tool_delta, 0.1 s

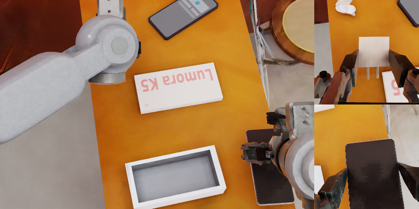R 224 860 291, -1 92 40, 100 -2 7, 73. L -79 840 514, -1 86 52, 100 0 3, 40. Camera 925, 0 91 41, 100 0 0

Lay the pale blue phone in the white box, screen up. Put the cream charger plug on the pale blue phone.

R508494489503499489459 L475497476498500505460
